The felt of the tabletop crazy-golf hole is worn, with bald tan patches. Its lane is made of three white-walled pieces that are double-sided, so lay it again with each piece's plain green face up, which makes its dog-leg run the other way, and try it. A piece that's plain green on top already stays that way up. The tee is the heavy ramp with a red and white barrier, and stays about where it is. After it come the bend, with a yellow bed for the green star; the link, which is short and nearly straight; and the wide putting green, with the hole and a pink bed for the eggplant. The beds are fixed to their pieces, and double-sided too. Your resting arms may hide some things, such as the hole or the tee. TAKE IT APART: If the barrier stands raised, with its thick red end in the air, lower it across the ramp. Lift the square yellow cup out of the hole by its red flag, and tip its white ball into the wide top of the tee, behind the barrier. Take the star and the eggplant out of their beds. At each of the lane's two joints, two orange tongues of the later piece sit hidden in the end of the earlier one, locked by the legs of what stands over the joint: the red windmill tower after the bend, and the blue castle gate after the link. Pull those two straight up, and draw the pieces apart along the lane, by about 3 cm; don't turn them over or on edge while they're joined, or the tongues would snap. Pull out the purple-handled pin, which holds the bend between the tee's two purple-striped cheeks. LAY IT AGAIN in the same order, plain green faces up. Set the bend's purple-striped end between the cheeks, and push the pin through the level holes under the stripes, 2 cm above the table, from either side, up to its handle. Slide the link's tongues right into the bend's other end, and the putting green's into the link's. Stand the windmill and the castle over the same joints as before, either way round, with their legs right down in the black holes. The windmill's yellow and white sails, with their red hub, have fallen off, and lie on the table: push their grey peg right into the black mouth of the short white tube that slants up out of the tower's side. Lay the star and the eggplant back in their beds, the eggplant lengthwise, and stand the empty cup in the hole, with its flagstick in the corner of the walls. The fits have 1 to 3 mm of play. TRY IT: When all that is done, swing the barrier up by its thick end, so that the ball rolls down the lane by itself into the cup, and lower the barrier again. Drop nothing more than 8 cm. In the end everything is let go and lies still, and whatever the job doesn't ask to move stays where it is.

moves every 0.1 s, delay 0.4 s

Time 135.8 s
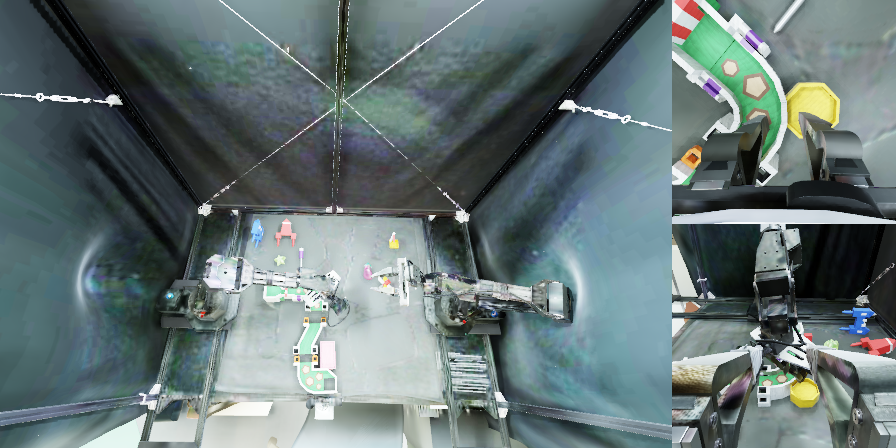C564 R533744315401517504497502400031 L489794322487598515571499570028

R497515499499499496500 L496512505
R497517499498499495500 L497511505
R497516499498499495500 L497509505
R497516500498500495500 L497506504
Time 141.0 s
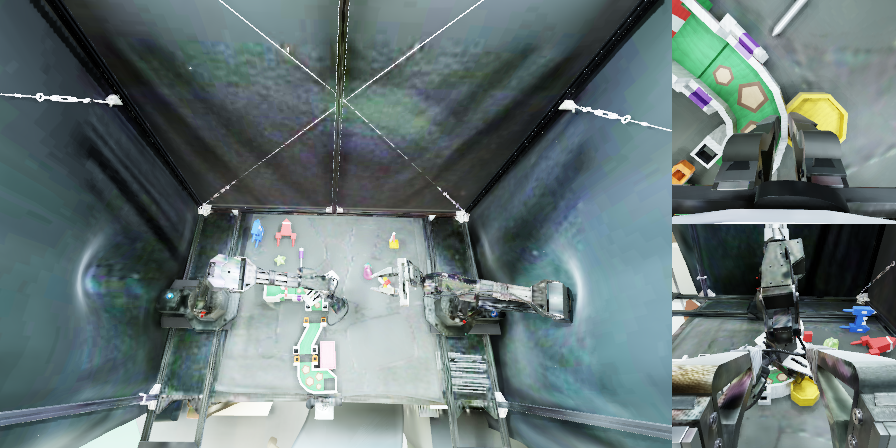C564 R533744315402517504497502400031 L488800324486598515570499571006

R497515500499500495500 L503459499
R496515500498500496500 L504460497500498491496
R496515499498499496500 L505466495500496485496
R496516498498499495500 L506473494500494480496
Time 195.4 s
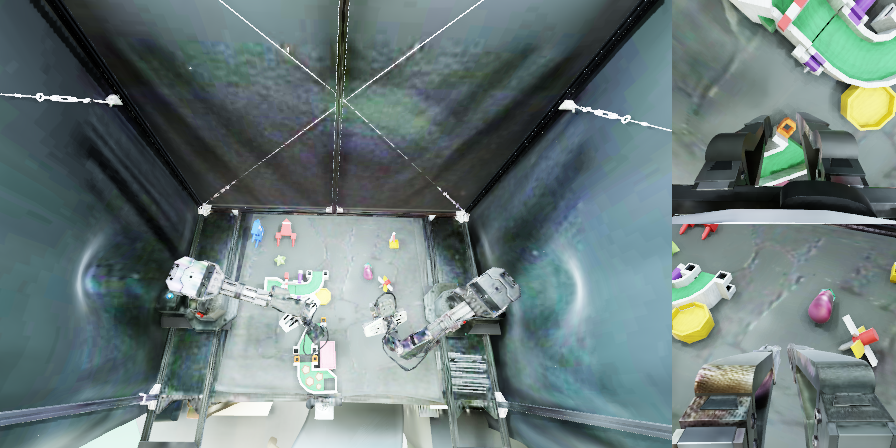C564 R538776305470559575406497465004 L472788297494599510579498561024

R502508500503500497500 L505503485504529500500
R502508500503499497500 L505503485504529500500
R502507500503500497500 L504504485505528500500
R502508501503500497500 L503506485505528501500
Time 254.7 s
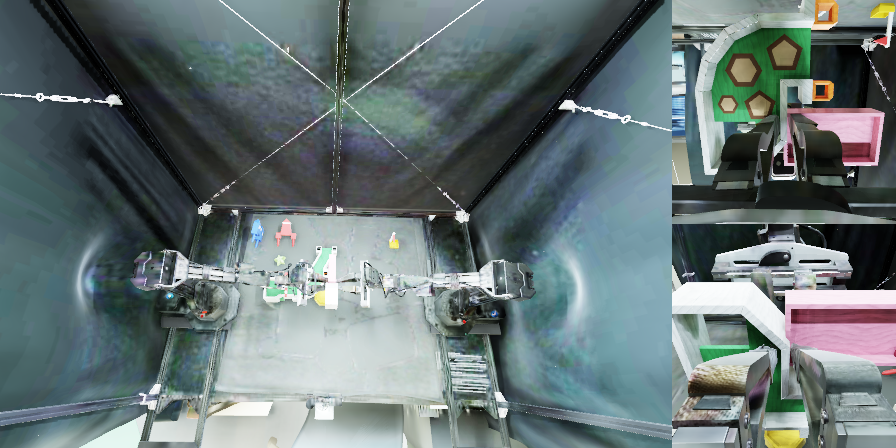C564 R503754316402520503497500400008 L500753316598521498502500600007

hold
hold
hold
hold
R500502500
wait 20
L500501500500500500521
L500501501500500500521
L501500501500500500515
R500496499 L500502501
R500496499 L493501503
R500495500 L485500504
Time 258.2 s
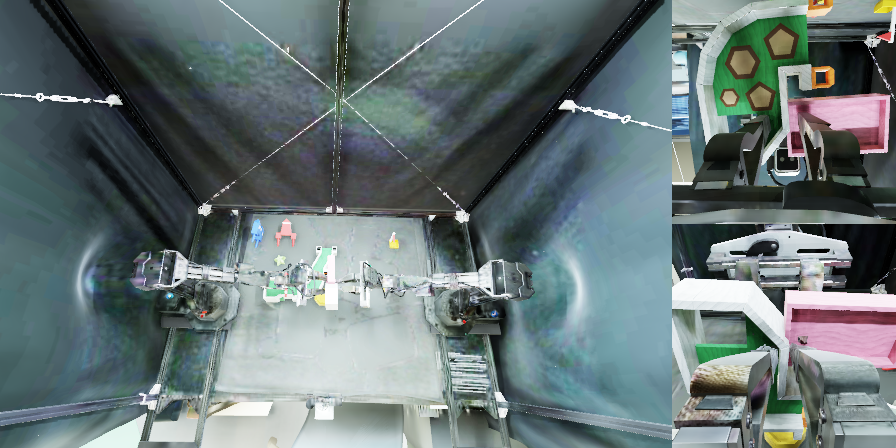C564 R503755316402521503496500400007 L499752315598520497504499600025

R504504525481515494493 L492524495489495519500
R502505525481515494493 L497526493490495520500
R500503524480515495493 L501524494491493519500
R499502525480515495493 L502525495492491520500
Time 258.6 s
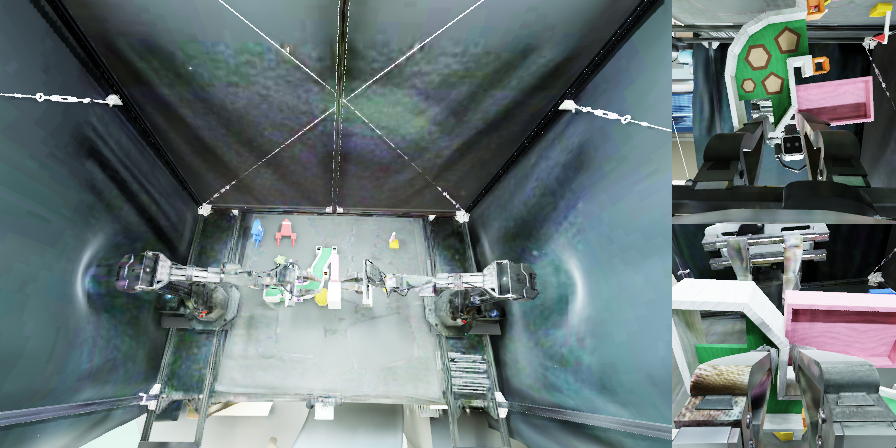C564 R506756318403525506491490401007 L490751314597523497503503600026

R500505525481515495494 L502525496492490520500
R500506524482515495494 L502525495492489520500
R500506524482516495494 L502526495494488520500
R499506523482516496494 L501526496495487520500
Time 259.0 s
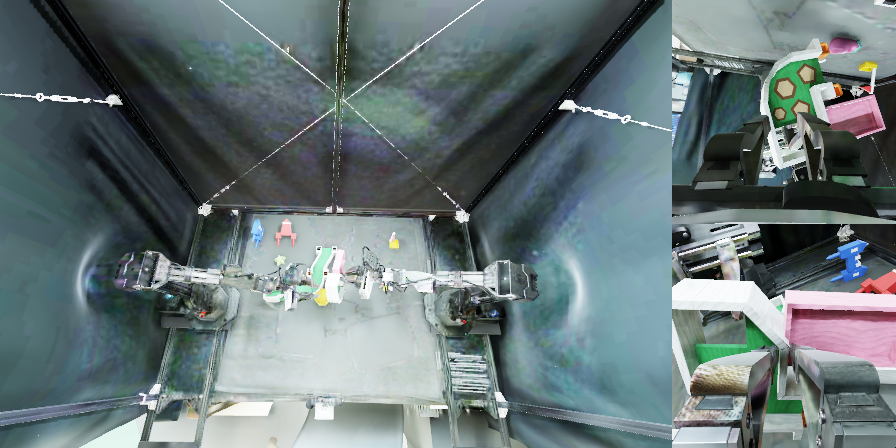C564 R507760326408537515472467410007 L489758311590544499494515599026

R499507523482516496494 L502524497497486518500
R500506523482517496494 L501525498498485518500
R500505523482517497494 L501525497500484517500
R499504522482517497494 L501524498502483516500
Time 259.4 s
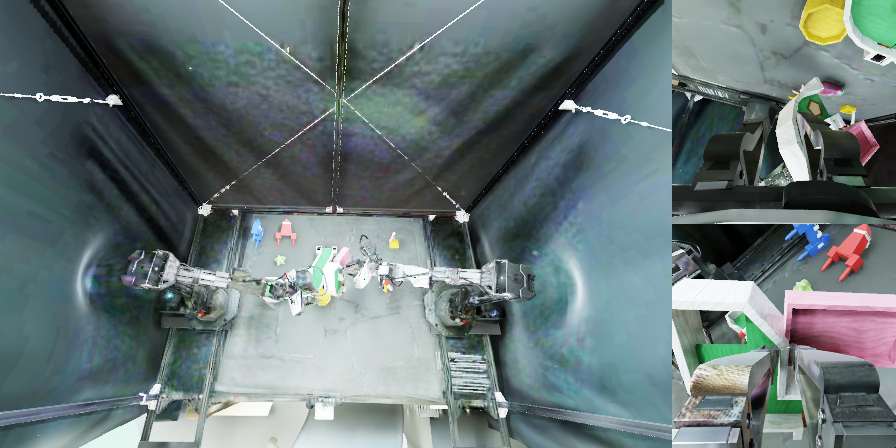C564 R508764333415548522453449428007 L490766309577563504478521595026

R499505522483518497494 L501524498504482513500
R500505522483518497494 L501523497506481511500
R499505523485518497494 L501523497508480509500
R499505524485518498494 L502523498509480507500
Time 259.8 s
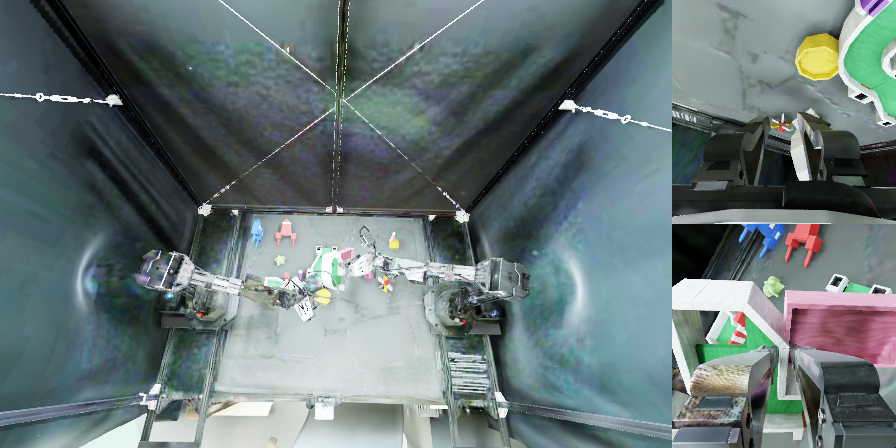C564 R509768340423558526437438454007 L491774307562577515457517589026

R499504523486518498494 L502522499511480504500
R500504523485518498494 L502519499512480501500
R500504522485519498494 L502518499513481499500
R500505523485519498494 L501517498514482497500
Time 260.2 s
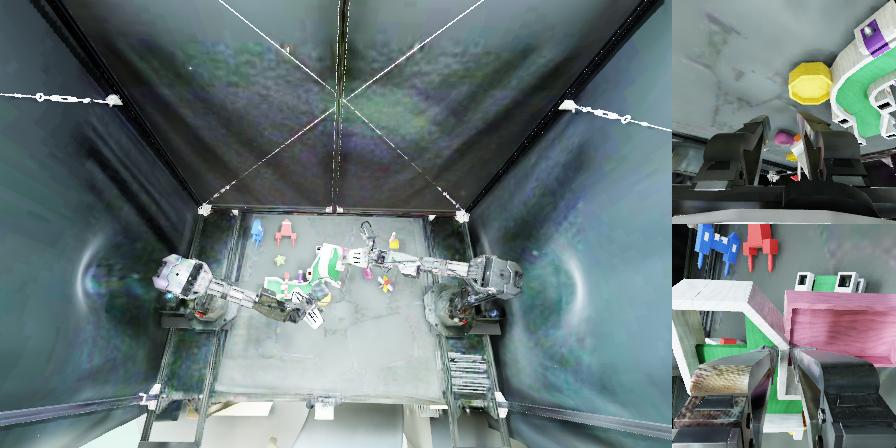C564 R509772347432568529427433486007 L491782304547583531437507577026

R500504522485519498494 L501517500515483495500
R500504522485519498494 L501515499515483493500
R500501523486520498494 L503514500515484490500
R500500523486520499494 L503513502515485489500
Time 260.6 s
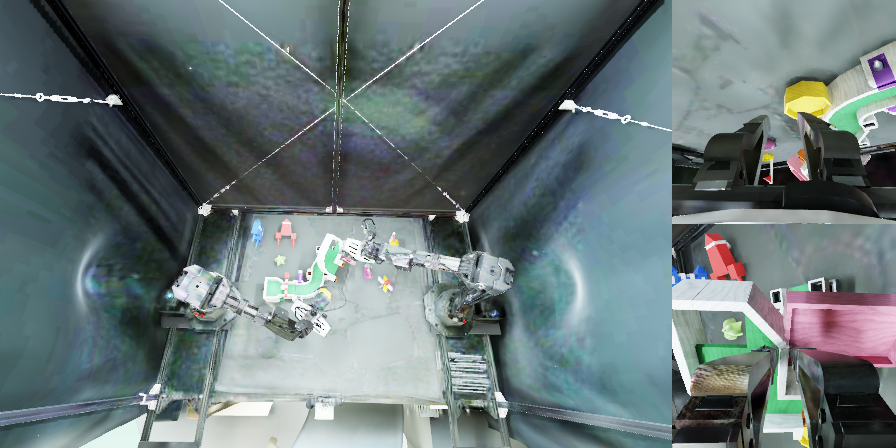C564 R510776354442576529425436517007 L492790302537578550420499560026

R500497523486520499494 L505515512512489491500
R500496523486520498494 L507518522509492494500
R500495523486520498494 L505510520505495497500
R500495522487519498494 L502503516503496499500
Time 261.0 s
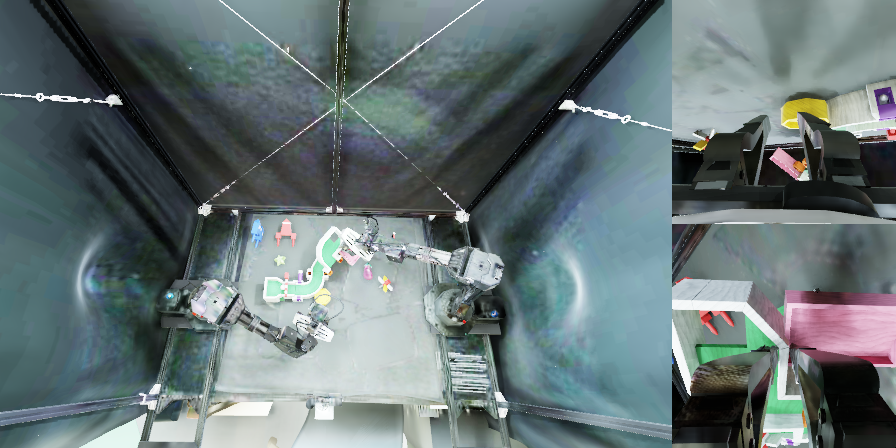C564 R510779361451583526432445548007 L493797300532566568410499543026

R501495523487520498494 L500498511502497499500
R501496523486520498494 L500497509502497499500
R501496523487520498494 L499497509502497499500
R501497523487520498494 L499496509502497499500
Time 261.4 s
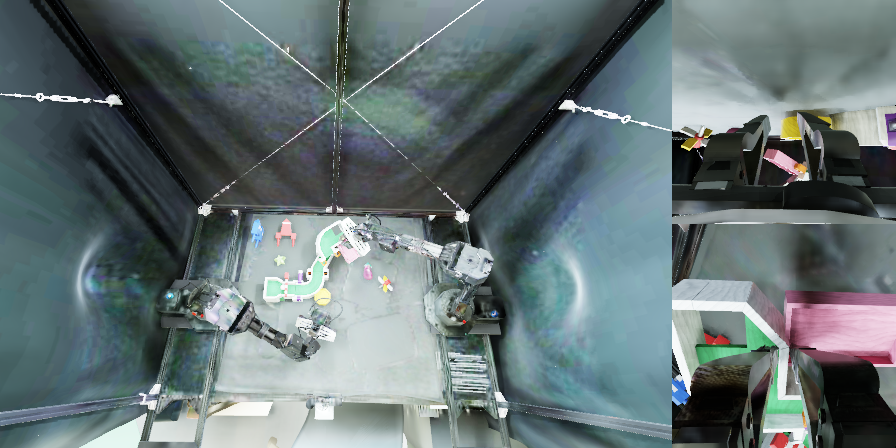C564 R510781368460589521446459573007 L495803302532559574408502538026

R501500523487520498494 L499496509502497499500
R501502523487521497494 L499497509502497499500
R501510523487521497494 L499496509502497499500
R501518523487520497494 L499496509502497499500
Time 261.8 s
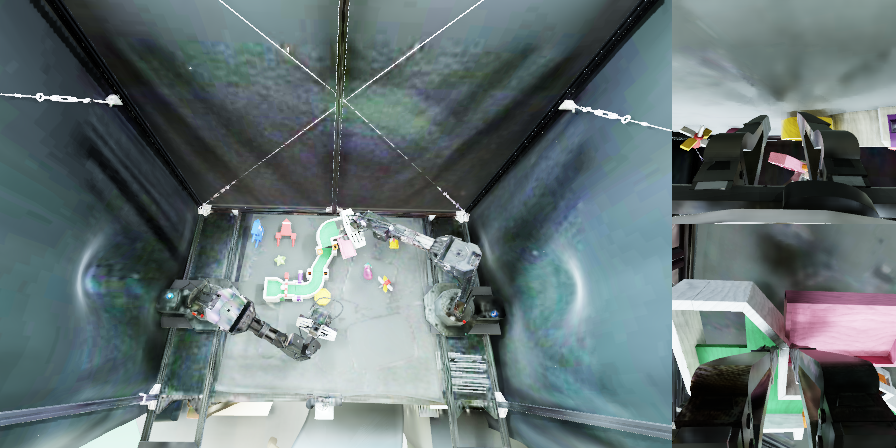C564 R511782375468594514467475591007 L495803303532559574408502538026

R502528517491514498494 L499497509502497499500
R502535511495508499494 L498497509502497499500
R500521505499503500494 L498497509502497499500
R500509502 L499497509502497499500
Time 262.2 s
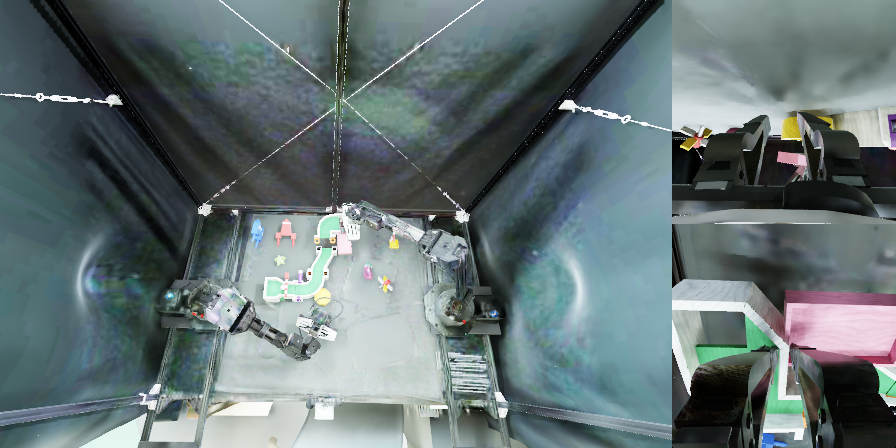C564 R511788382475597504492493599007 L495803303532559574408502538026

R502504500 L498497509502497499500
R502502500 L498497509502497500500
R502501500 L498497510502497500500
R502501500 L498497509502497499500
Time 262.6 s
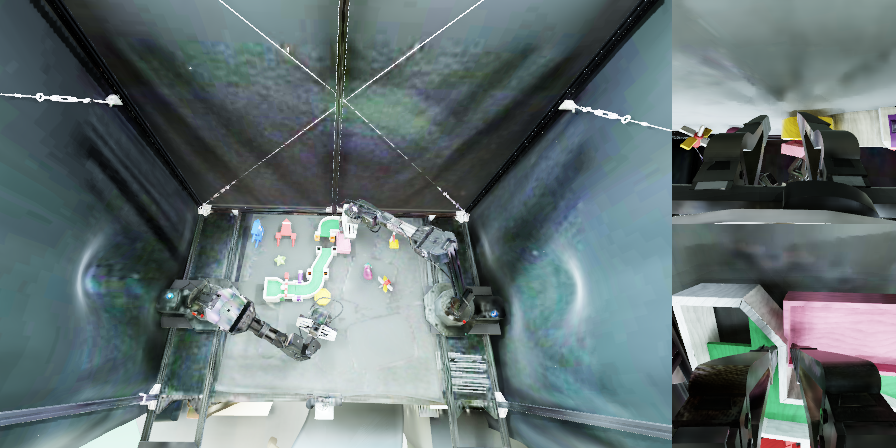C564 R511797385476597500502500600008 L496803303532559574407502538026

R502501500 L498497509502497499500
R503501500 L499497508502497500500
R502502500 L498497509502497500500
R502502500 L499496509502497499500
R502501501 L498497509502497500500
R503501500 L498497509502497500500
R502501500 L498497510502497500500
R502501500 L498497509502497500500
R503501500 L498497509502497500500
R503502500 L498497509502497500500
R502501500 L498497509502497500500
R503502500 L498497509502497500500
R502501500 L498497509502497499500
R503502500 L498497509502497500500
R502501500 L498497509502498500500
R503501500 L498497510502497500500
R503501500 L498497509502497499500
R502502500 L498496509502497500500
R502501500 L498496509502497500500
R503498501 L495497513503497500500
R503493501 L494497514503497501500
R503490502 L493498515504496501500
R503489502 L492498516504496501500
R504489502 L494498514503496501500
R505487502501500502494 L495498512503497501500
R508487502501500502494 L496497512502497500500
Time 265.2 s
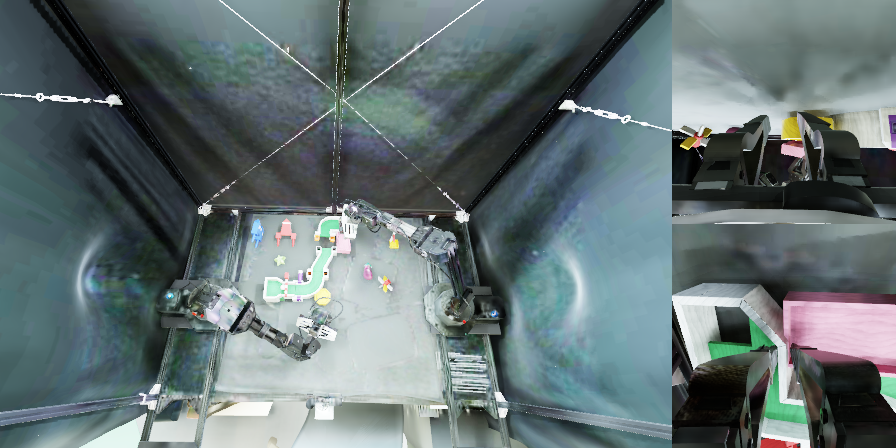C564 R512797385477597500503501600008 L496803303532558575407502538026

R509486503502500502494 L496497511502497500500
R506484503 L496497511502497500500
R502482502502500502494 L496497511503497500500
R501482502 L496497511502497500500
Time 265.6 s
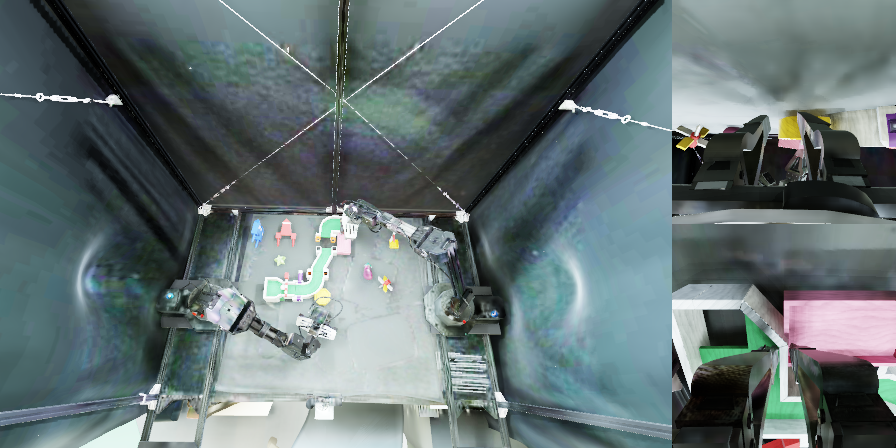C564 R513798385479598499503502600007 L495803304531558575407502537026

R501482502502499502494 L496497511502497500500
R500483502502499502494 L496497511503497500500
R500482503503499502494 L496497511502497500500
R500482504503499502494 L496497511503497500500
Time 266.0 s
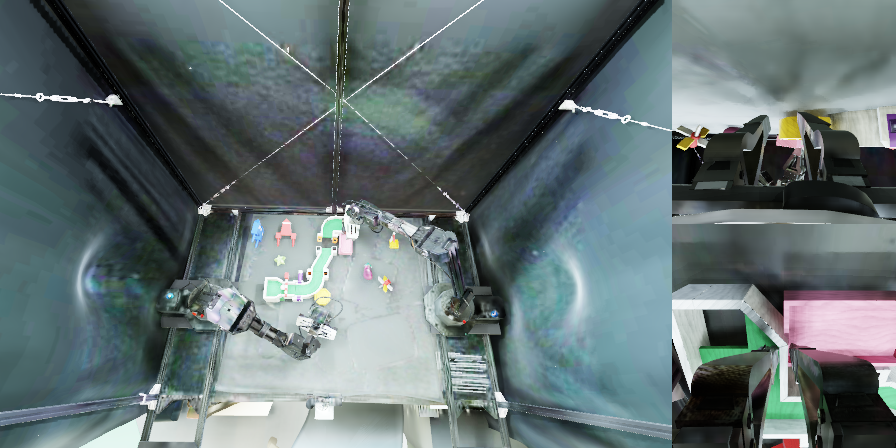C564 R514799385479598499503502600007 L495803304531558575407502537026

R500482503503499503494 L496497511502497500500
R499482503502500503494 L496497511502497500500
R499482502502499503494 L496497511502497500500
R500483503502499502494 L496497511502497500500
R501482503503499502494 L496498511502497500500
R500482503503499502494 L496497511502497500500
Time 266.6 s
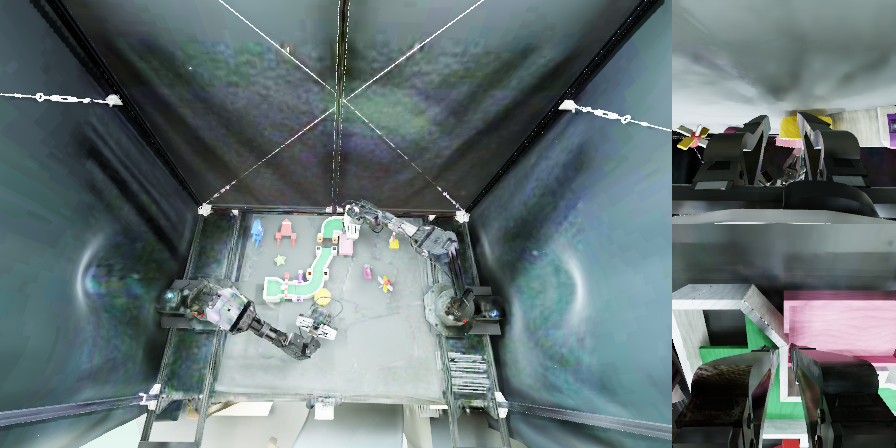C564 R515799385479598499503502600007 L495803304531558575407502537026

R500483503503499502494 L496497511503497500500
R499482502502499503494 L496497511503497500500
R499482503502499503494 L496497511503497500500
R500482503503500503494 L495497511502497501500
R500482503503499502494 L495497511502496500500
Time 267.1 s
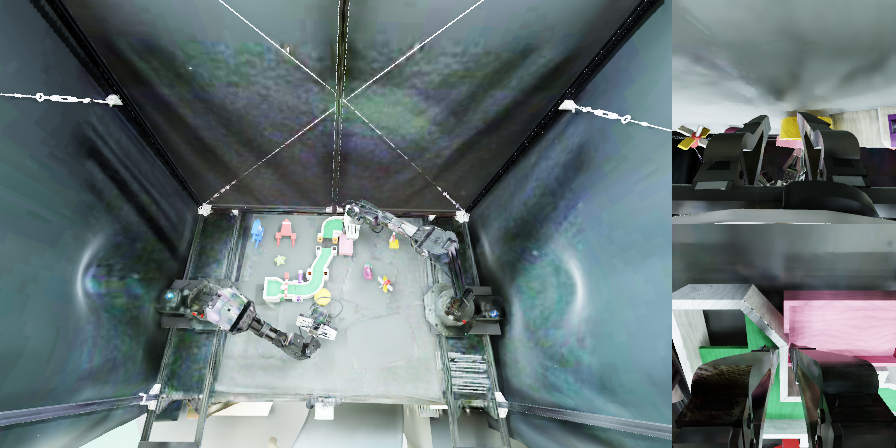C564 R515799385479598498503502600007 L495803304532558575407502538026

R500482503503499502494 L496498510502497500500
R500482501502499502494 L496498508
R500483502502500503494 L496498508
R500482503502499503494 L497499508
R500482503502499503494 L496498507
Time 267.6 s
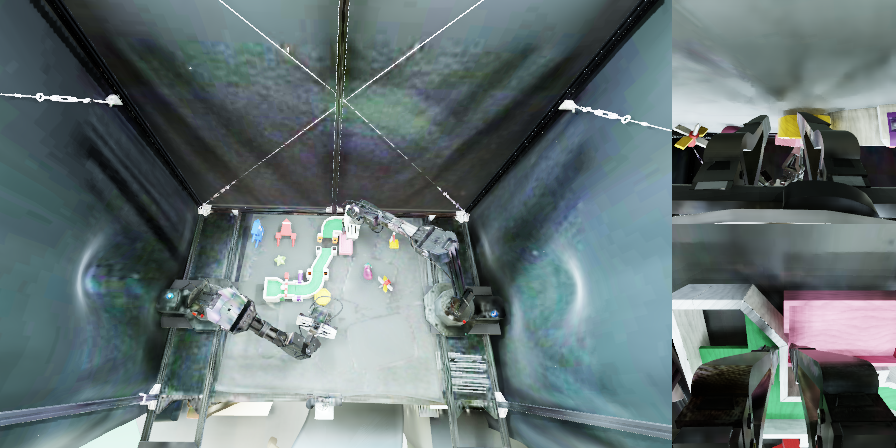C564 R515799385479598499503502600007 L495803304531558576407502537026

R500483503502499502494 L497498506
R500482503503499502494 L497498507
R499485502504499499494 L497498507
R496486500505498496494 L497498507
R495489499505497494494 L497498506
R493493496504496494494 L498499506
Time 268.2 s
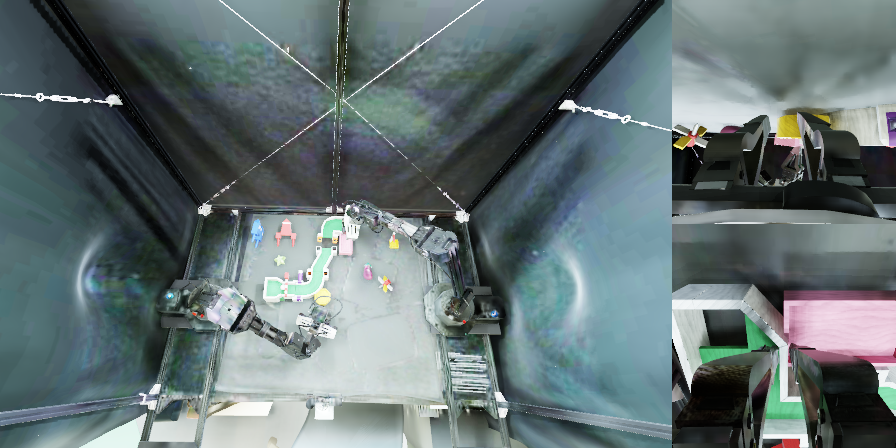C564 R515799385479598498503502600007 L495803305531557576407501537026

R494496495503497496494 L499498504
R496497497502498499494 L499498503
R497499498 L499499503
R498499499 L499499503
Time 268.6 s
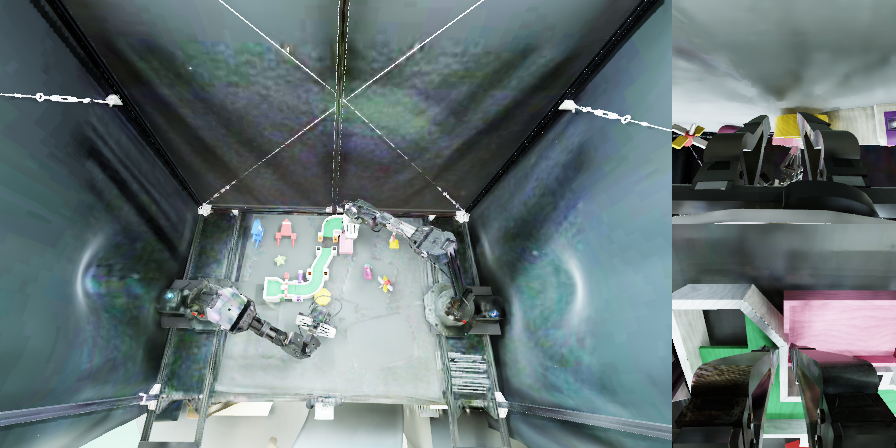C564 R515798385485599502503499600007 L495803305530557577407501536026

R499501498 L499499503
R499499497 L499498502
R500497497 L499498502
R500495497 L499499502
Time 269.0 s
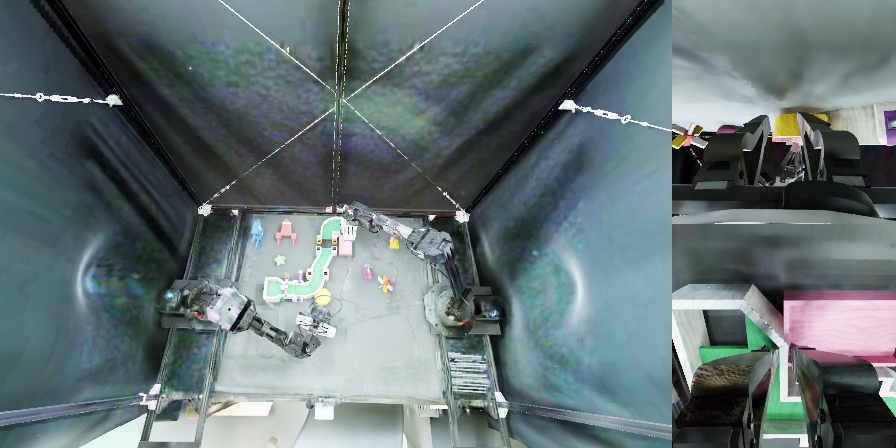C564 R514800385488599502502498600007 L495802306530557577407501536026

R500495497 L499499502
R499495496 L499499502
R500495497 L500499502
R499494496 L499499502
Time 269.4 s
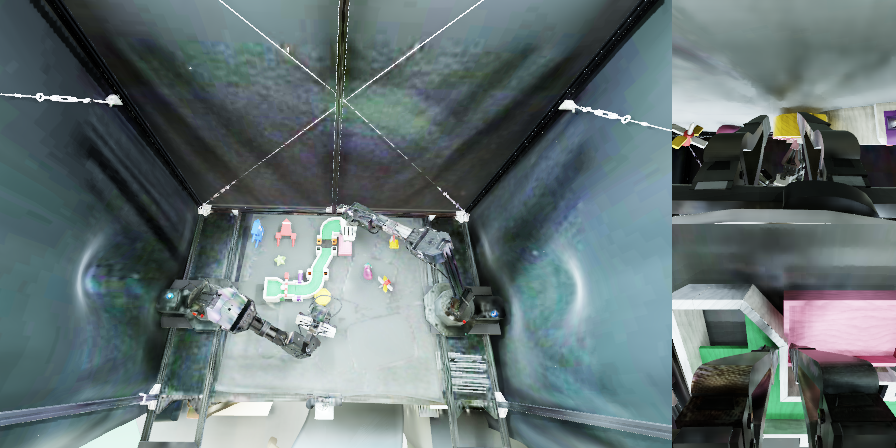C564 R514801385487599503502498600007 L494803306530557577407501536026

R499493496 L500498502
R499493496 L500499502
R499493496 L500499502
R499493497 L500498502
R499494497 L500499502
R499493499 L500499502
R499493499 L500499502
R500492500 L500499502
R500493500 L500499502
R500493500 L500499502
R499493499
R499493499
R499493499
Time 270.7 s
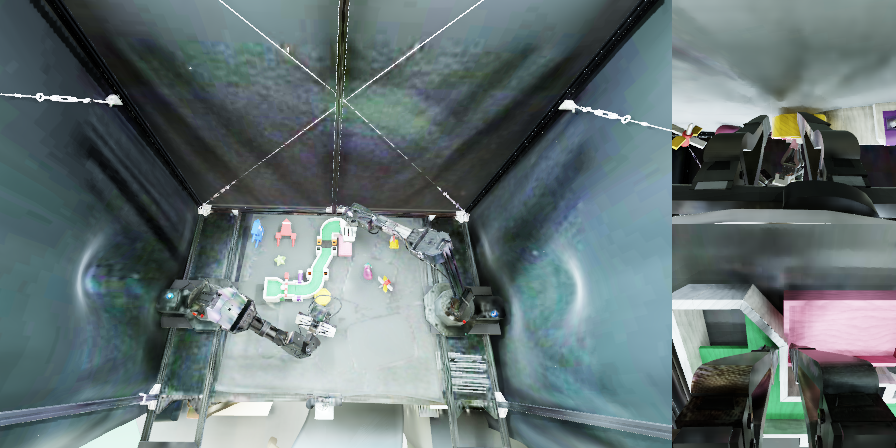C564 R514802384488599503501498600007 L494803306529556577406501535026

R499494499
R499494499
R499494499
R499493500
R499494500
R500495501
R500495501
R499496501
R499495498 L501498500
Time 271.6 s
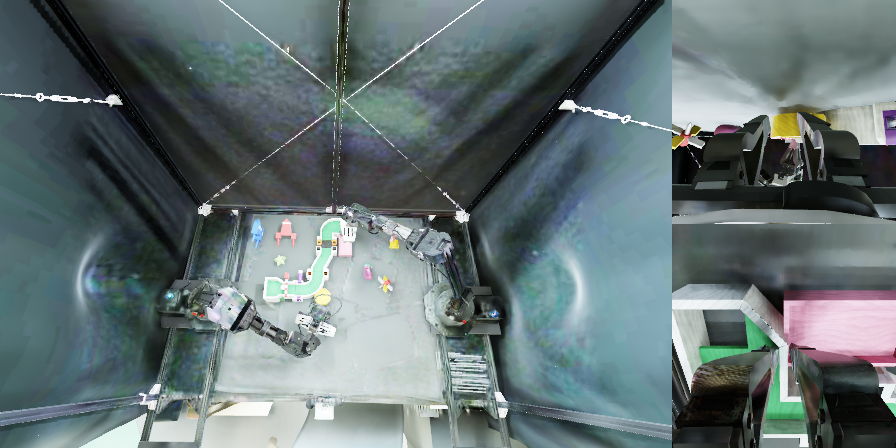C564 R514801384488599503501498600007 L494803307529556577406501535026

R500496495500500500494 L501498499
R499496492 L501498499499501500500
R499496495 L502498498
R499495495 L501500499
R499495494
R499496493
R498496492
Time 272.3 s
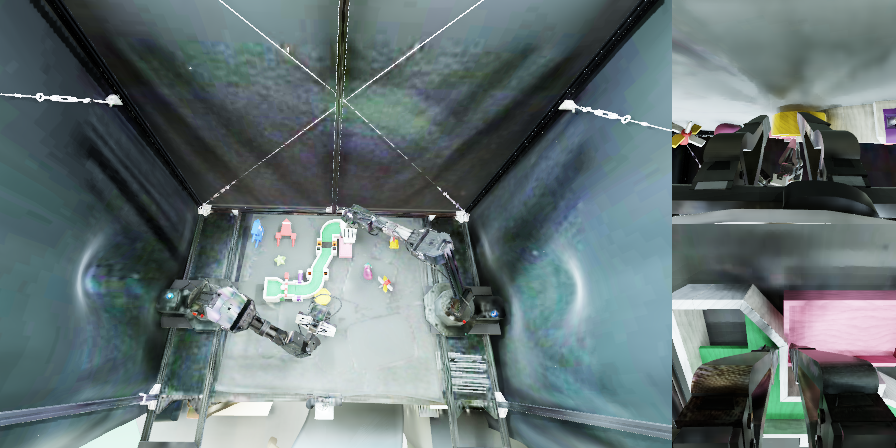C564 R514801382488599502500498600007 L494802306530556577406501535026

R498495492 L500502500
R499495495
R498495494500500500494
R499496493
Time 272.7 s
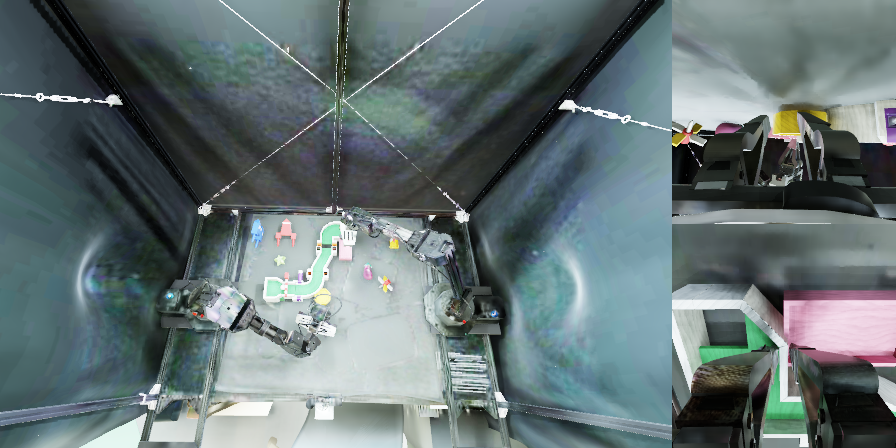C564 R514801379488599502501498600007 L495802306530557577406502535026

R499497492
R499496492
R499496493
R499496495
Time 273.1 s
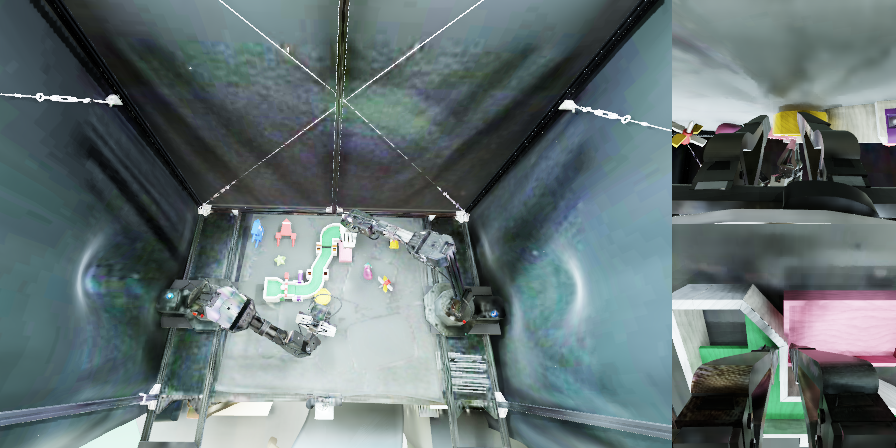C564 R514801377489599502500498600007 L495802306530557577406502535026

R498496498
R498496499
R498497498
R498497499
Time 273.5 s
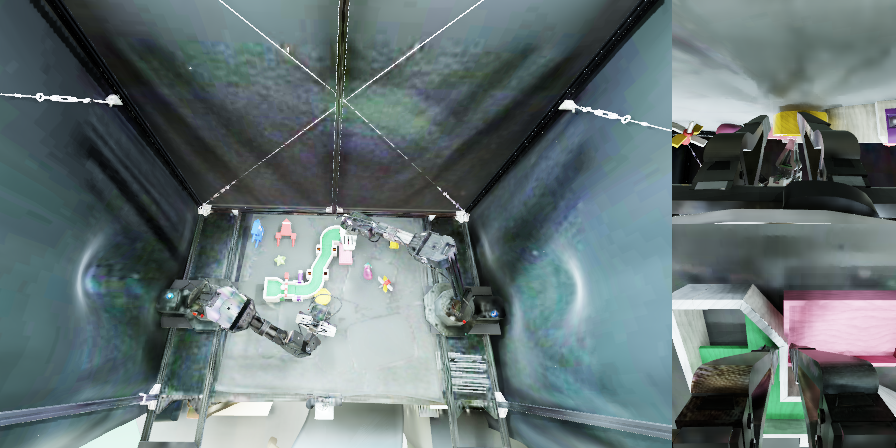C564 R514801375489599501501499600007 L495802306530557576407502536026

R498497498
R498497499
R497496499
R498497499
R498496499
R498496499
R498496499
R498496499
R498496499
R498497499
R498499498
R499499499
hold
R498498500
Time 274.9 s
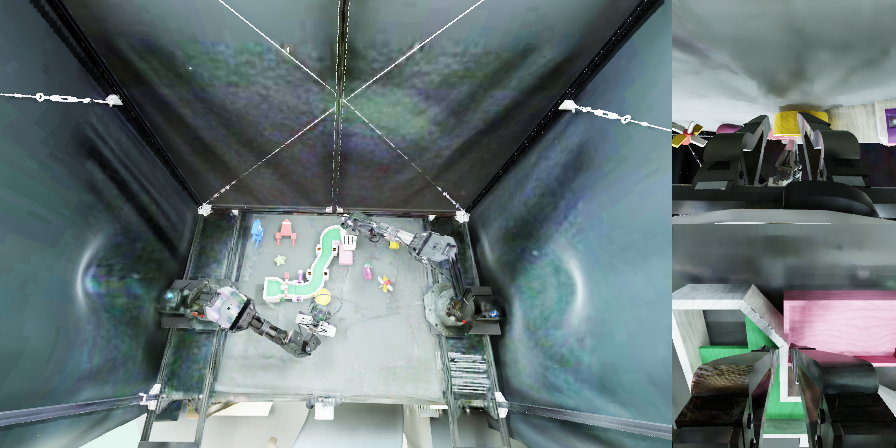C564 R514801374489599502501498600007 L495802306530557576407502536026

R498498500
R499499499
R498498499
R498499499
R498498500
hold
R499500499500500500522 L497495493500500500539
R500499500500500500522 L495490486500500500539
R500500501500500500516 L493480484499499501526
R501501502 L493469481499499501507
R502495503 L491463495496495504500
R502488503 L488461508494491508500
